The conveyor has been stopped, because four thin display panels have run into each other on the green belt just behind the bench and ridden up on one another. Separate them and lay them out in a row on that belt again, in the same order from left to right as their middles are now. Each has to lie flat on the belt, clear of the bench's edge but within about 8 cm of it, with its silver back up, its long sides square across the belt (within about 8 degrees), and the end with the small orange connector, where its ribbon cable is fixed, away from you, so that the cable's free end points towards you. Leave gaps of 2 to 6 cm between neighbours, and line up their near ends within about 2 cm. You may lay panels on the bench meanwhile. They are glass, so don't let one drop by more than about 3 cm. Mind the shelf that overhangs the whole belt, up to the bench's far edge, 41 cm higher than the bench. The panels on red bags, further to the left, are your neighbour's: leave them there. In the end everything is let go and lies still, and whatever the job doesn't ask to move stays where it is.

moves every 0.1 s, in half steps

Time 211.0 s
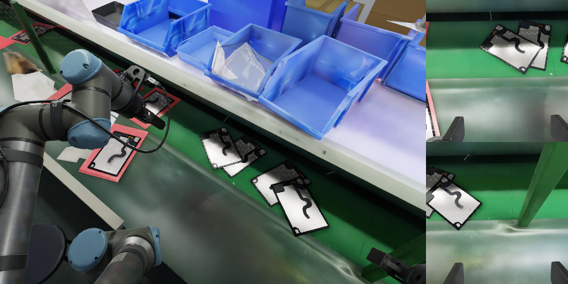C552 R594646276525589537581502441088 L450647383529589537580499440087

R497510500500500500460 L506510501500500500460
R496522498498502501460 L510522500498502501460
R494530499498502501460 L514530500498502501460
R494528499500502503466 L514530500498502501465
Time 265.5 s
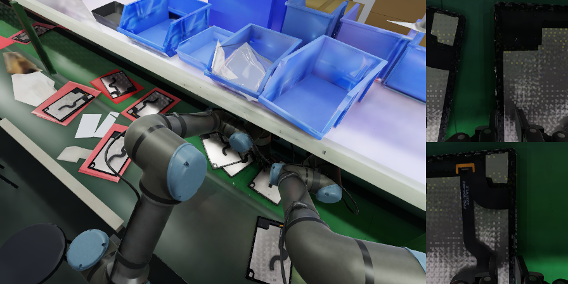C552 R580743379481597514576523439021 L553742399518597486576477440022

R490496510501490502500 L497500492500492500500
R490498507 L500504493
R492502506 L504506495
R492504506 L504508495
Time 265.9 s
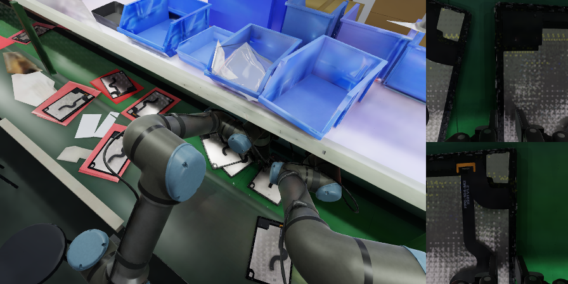C552 R580743379481597513578523442021 L553742399519597487578477442022

R492504506 L504510495
R492502506 L504512495
R492502506 L504512495
R492502506 L503512493
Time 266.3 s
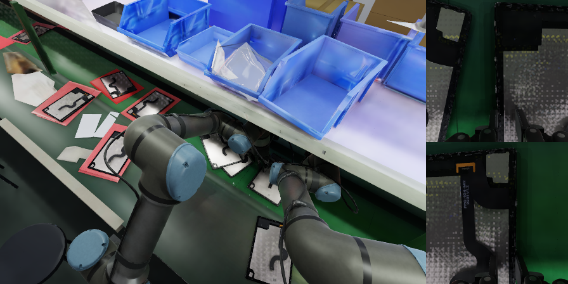C552 R580744379481597513578523442021 L553743399519597487578477442022

R492502506 L503512493
R491502504 L503512493
R491500504 L504510495
R491502504 L503510493
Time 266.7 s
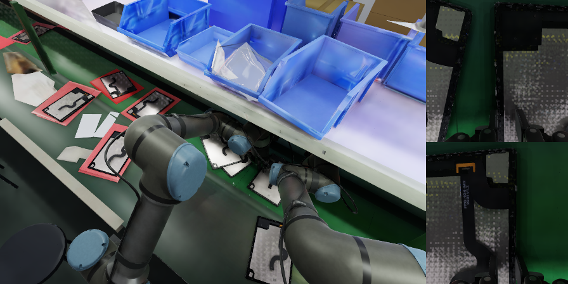C552 R580745379481597513578523442021 L552744399519597487578478442022

R491502504 L504510495
R491504504 L504510495
R491502504 L505510494
R492502506 L505510494
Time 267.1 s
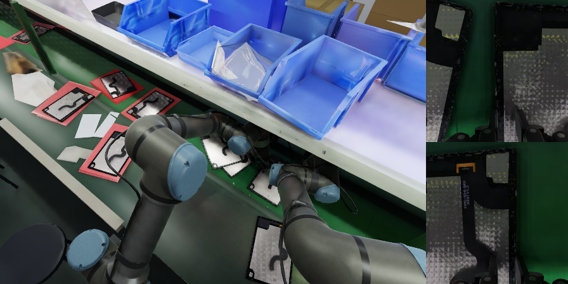C552 R579746379481597513578523442021 L552745399519597487579478442022

R492500506 L505508494
R492498506 L505506494
R492496506 L504504492
R492496506 L504504492
R492496506 L504506492
R492496506 L505504494
R492496506 L505504494
R492496506 L504504492
